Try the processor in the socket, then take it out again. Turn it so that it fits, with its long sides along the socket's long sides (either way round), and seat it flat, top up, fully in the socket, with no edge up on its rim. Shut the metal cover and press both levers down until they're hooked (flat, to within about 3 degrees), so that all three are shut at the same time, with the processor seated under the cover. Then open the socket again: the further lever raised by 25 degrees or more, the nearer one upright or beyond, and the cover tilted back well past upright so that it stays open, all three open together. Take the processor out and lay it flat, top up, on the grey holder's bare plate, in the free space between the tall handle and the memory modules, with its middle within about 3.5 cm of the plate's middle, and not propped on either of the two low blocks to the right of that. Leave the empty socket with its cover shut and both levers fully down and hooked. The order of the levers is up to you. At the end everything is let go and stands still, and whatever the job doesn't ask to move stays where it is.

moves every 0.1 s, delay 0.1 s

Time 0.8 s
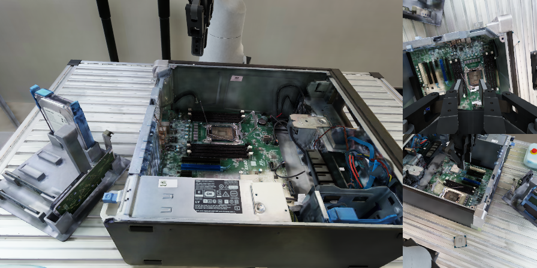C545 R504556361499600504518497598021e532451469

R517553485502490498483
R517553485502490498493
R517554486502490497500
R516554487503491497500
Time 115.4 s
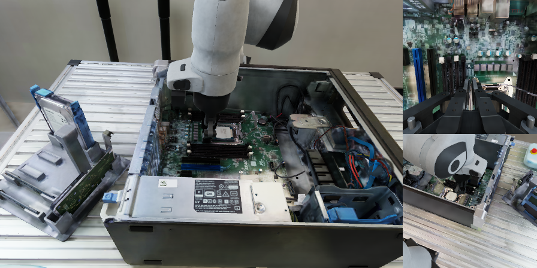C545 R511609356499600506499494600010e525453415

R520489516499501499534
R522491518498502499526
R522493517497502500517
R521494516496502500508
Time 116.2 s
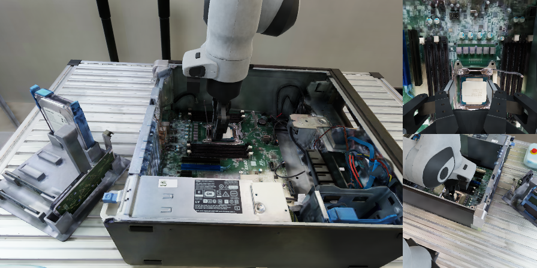C545 R518608364499600502499498600048e524450422

R513499505
R512501503
R510503501
R509504500
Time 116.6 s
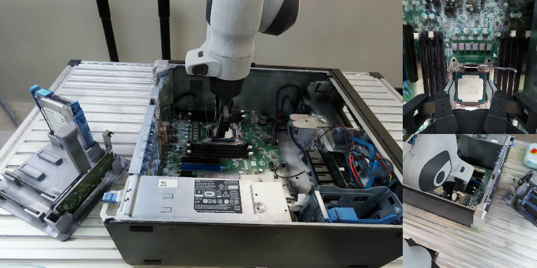C545 R519608365500600500499500600048e524450422

R507504500
R505504500
R504503500
R504502499
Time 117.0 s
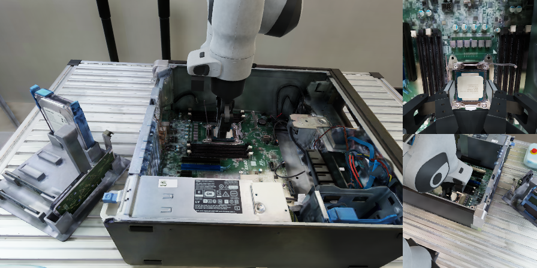C545 R520609365500600500500500600048e525450421

R505501499
R505501499
R504501499
R503501499
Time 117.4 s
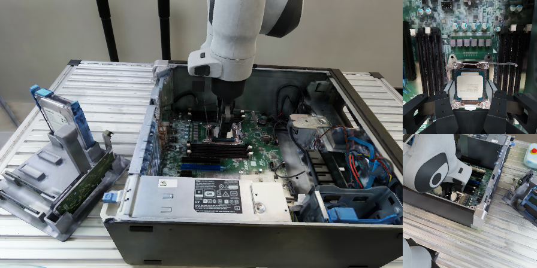C545 R521609365500600500500500600048e525450421

R501501499
hold
hold
hold
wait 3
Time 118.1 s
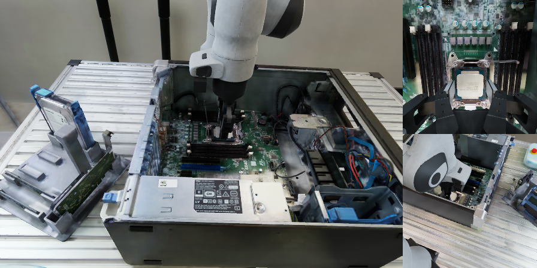C545 R521610365500600500500500600048e525451421

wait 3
R501500500
R501501500
R501502500
R501502500
R500503500
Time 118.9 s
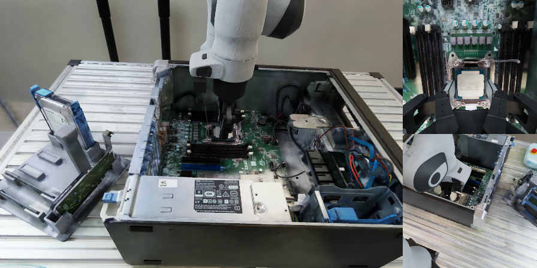C545 R522610365500600500501500600048e526451420

R499503499
R499503499
R498503499
R498502499
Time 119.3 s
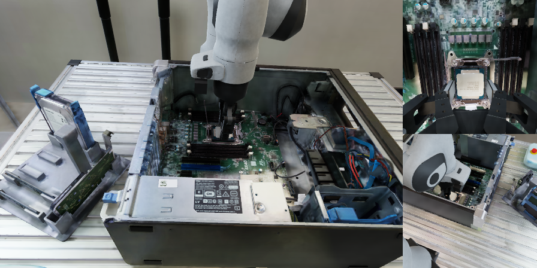C545 R522611365500600501501499600048e526451419

R497501499
R497500499
R497500499
R497500499
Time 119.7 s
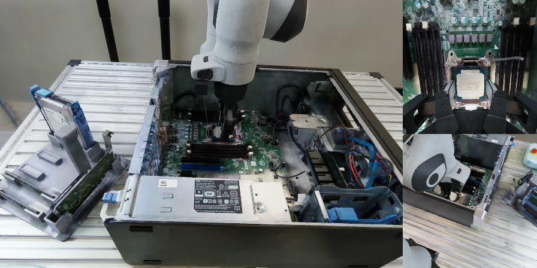C545 R522611365500600501501499600048e527451418

R498500500
hold
hold
R500500500500500500482
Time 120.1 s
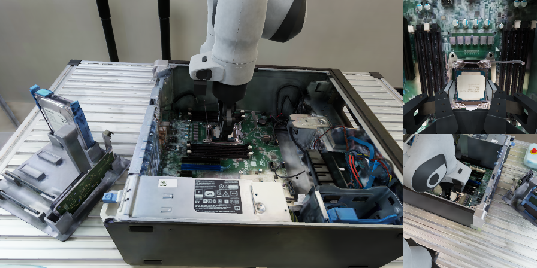C545 R522611365500600500500500600048e527451418

R500500500500500500482
R500500501500500500486
R500498501500500500491e498499503
R500498501500500500491
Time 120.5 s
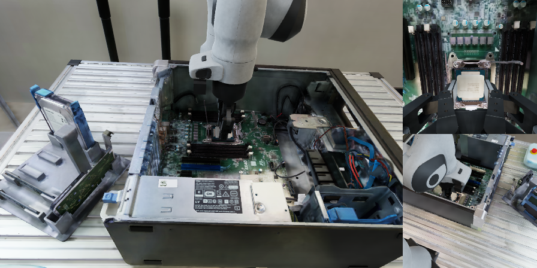C545 R521611365500600500500500600039e526451419

R500498501500500500491
R500498501
R501498501
R501498501
R501498501
R501498501
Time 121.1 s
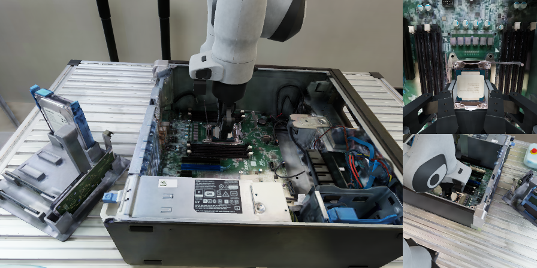C545 R521611365500600500499500600039e526451419

R501498501
R501498501
R501498501
R501498501
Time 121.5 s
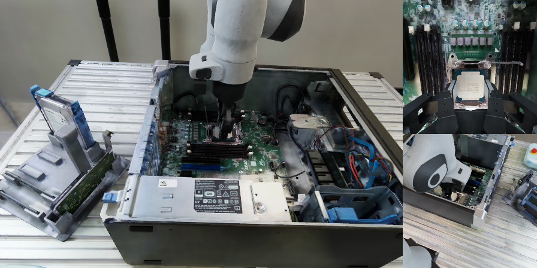C545 R521611365500600500500500600039e526451419

R501498501
hold
hold
hold
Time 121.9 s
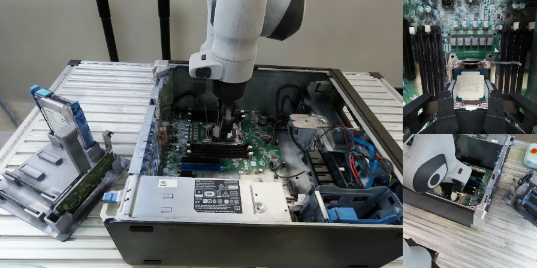C545 R521610365500600500500500600039e526451419

hold
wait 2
R501496501
R501491501
R501485501
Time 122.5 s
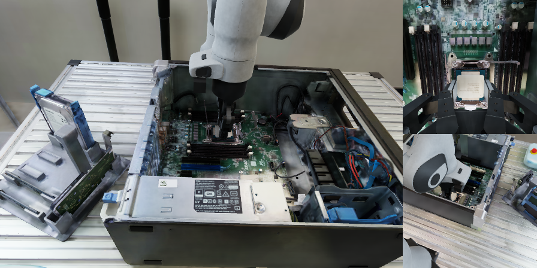C545 R521610365500600500500500600039e525451421

R501480501
R500465500
R499451499
R496436497
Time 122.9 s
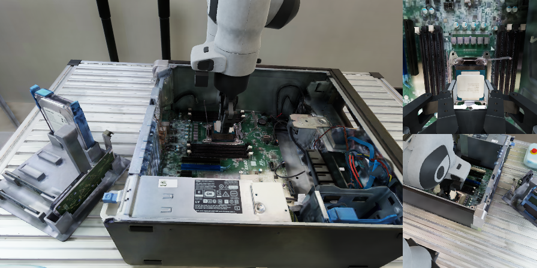C545 R522605366499600502499498600039e521449429

R495425495
R495419494497501499490
R495417494497501500490
R491422493497501500490
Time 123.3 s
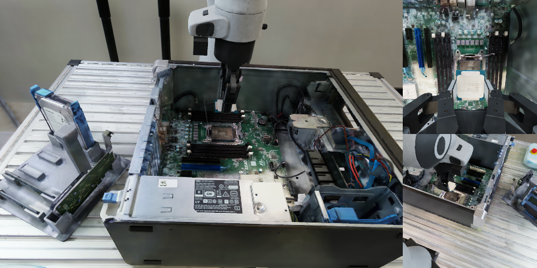C545 R521586365500600502499498600039e514449453

R487428492
R476443489498495500490
R467457486499489500490
R469473486500487500490
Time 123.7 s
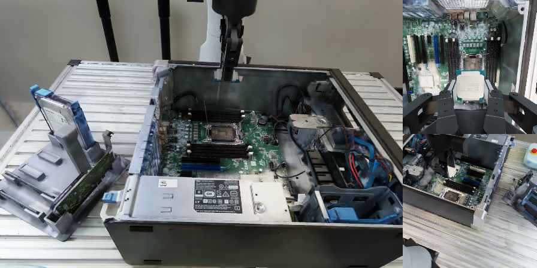C545 R517566363501600500499500600039e511453471

R463486484502485500490
R458494482502483500490
R452498479503481500490
R462500482503485500490
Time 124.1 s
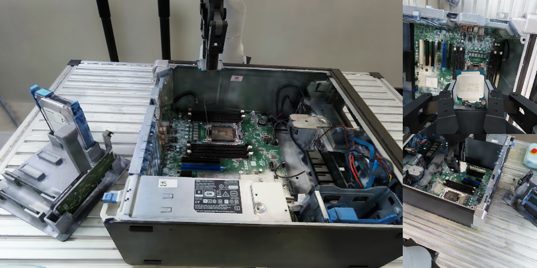C545 R508560360502600499486501599039e509454472

R460501480503485501490
R459501478503483501490
R453501476503481501490
R462501478502485501490
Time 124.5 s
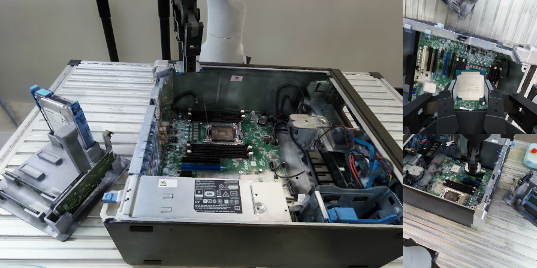C545 R497560356503600500473501596039e508452466

R460501477502484501490
R459501476502483500490
R455501474502481500490
R463500477502485500490
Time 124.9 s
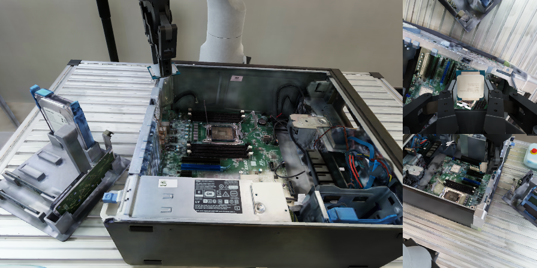C545 R486560353503600501459500591039e508450460

R463500476502484500490
R462501474503483499490
R457501472503481499490
R464501476503485499490
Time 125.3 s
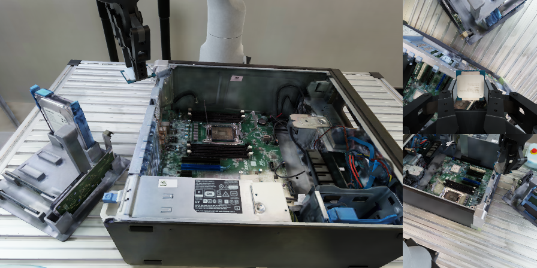C545 R475560349504600502447500585039e507449451

R461501475503485500490
R460501474503483500490
R455501472502481500490
R463501476502485500490
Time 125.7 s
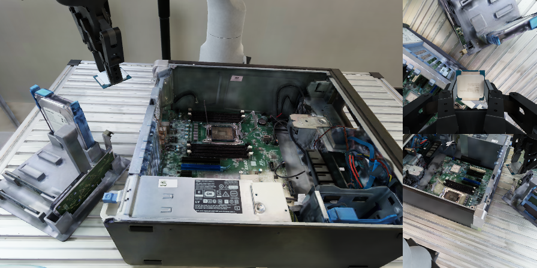C545 R464560345505600504435500576039e509449441

R460501475502484501490
R459502474503483501490
R454502472503481500490
R461502476503485501490
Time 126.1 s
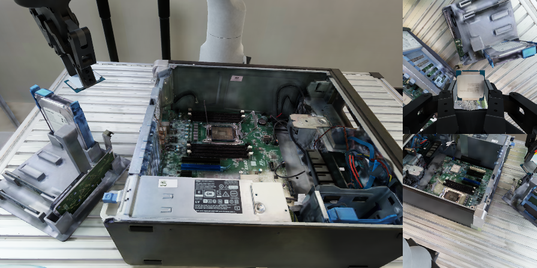C545 R454559340506600505426501567039e512450429

R457504476503484501490
R455506475503482500490
R452506474502480500490
R462507477502484500490
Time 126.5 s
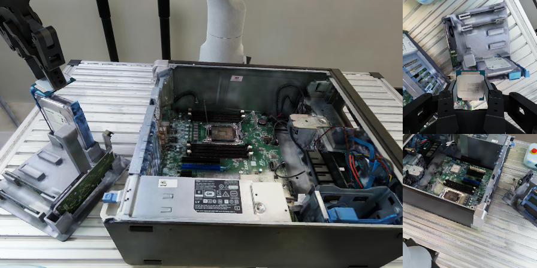C545 R443559336505600507417501556039e514453416

R466515477502486500490
R472520478502487499490
R474523478502488499490
R480520482502491499490
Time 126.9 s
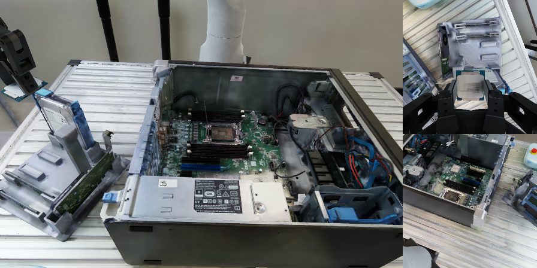C545 R434560333504600508411500546039e514457406

R487521484501493499490
R493522486500495499490
R496521487500496498490
R496521488499496498490
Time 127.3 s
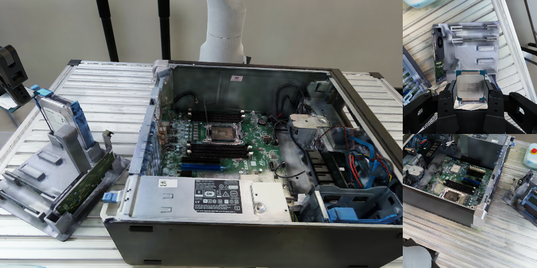C545 R431564332503599511410499543039e513461401

R495520488499496499490
R494519488498496499490
R494519487498496500490
R494520487498497500490
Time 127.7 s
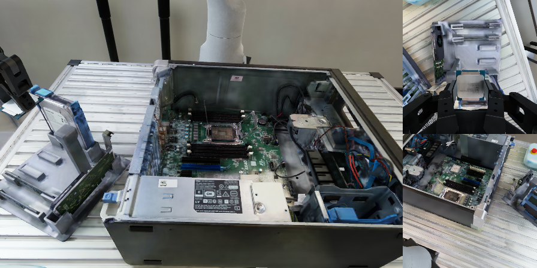C545 R431567332505599512409499542039e512462399

R493517487498497500490
R493515487497497500490
R492513487497496501490
R493511487497496501490
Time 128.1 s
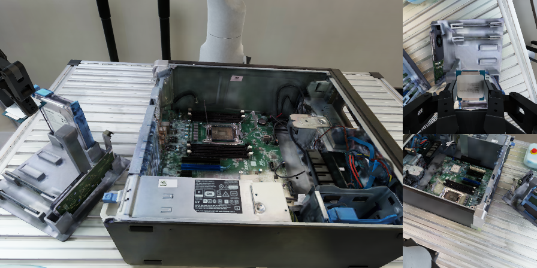C545 R431569332505599512409499542039e512463398

R493511487497496501490
R494511487497497500490
R494510489498497500490
R495507493
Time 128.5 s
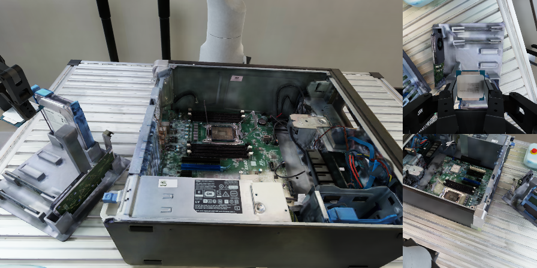C545 R431570330505599510409500541039e512463397

R496504496
R499500498
R501498499
R502497500
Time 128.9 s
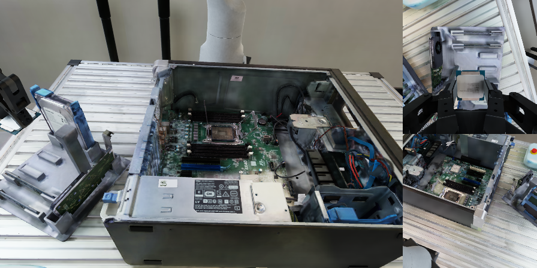C545 R429572328504599510408500539039e511465395

R502497501
R502498502
R502498502
R502498502
R502498502
R502498502
R502498502
R503514502
R504529502
R503533502
R501543501
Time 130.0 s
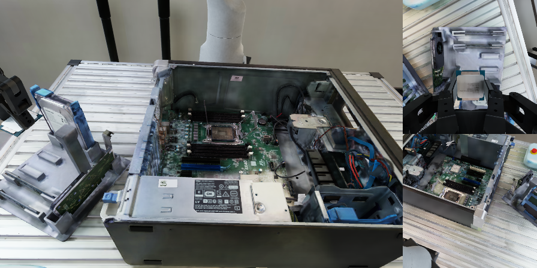C545 R430574328505599509408501540039e511466394

R498549500
R497543499
R496546499
R496549499
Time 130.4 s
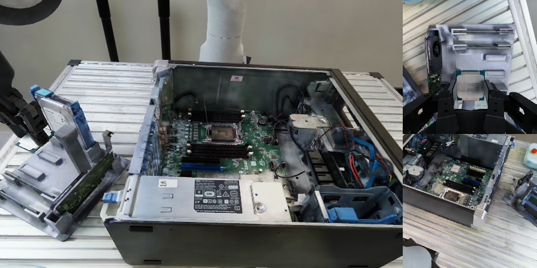C545 R431585329506599509408502540039e510469391

R496541498
R496543499
R496542499
R496538498
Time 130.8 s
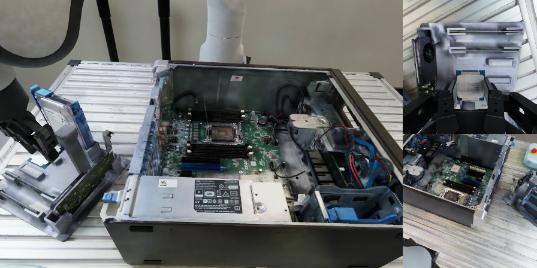C545 R432596329506599509408502540039e509473387

R496536499
R496531499
R495527498
R495521498
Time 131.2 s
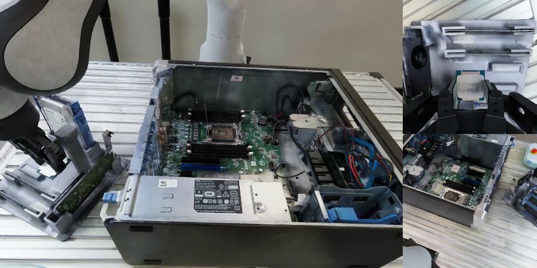C545 R432604329506599510408502540039e507477384

R495519497
R495517497
R495517496
R495517496
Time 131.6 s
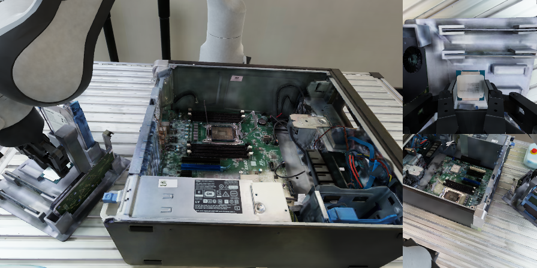C545 R432608329506599510408502540039e507478382

R494517497
R494518497
R494515496
R494513496
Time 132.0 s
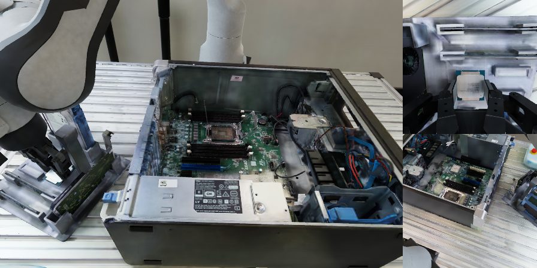C545 R432610330506599510409502540039e506479382

R494510495
R494509495
R494508496
R495508496
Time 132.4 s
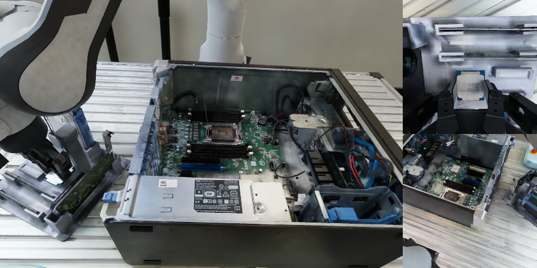C545 R432611329506599510408501540039e506480381

R495508497
R497506498
R498504499
hold
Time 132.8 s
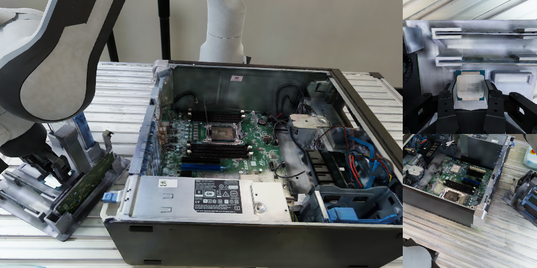C545 R431613329505599510408500539039e505482380

hold
R500497500
R501497500
R501498501
R502498501
R502498501
R502498501
R502498501
R502498501
R502498501500500500514
